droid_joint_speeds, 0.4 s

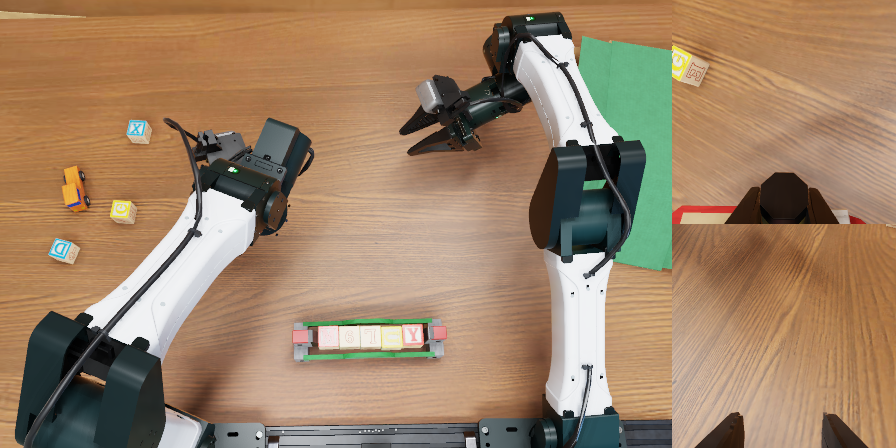R joints 5 150 135 -96 -60 -115, 435 -71 119, -23 85 -47, 96 28 3, 30. L joints -23 93 65 -51 -35 -38, 329 211 134, 36 46 -81, 37 -87 -33, 16. Camera 37 37 882, 33 1 -94, -2 -100 -1

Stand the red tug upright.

[0.00, -0.01, -0.01, 0.03, -0.01, 0.00, 0.70, -0.32, 0.17, 0.08, 0.23, -0.23, -0.19, 1.00]
